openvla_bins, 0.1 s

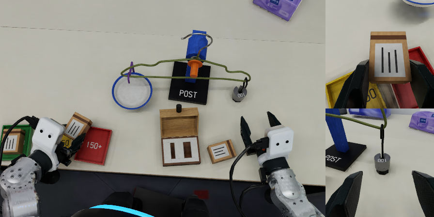R 216 23 674, -18 -82 54, 98 -17 6, 58. L -205 54 676, 38 -47 79, 89 43 -17, 42. Camera 712, 0 -35 -94

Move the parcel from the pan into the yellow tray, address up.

128 128 128 128 128 128 182 123 131 129 127 124 118 117
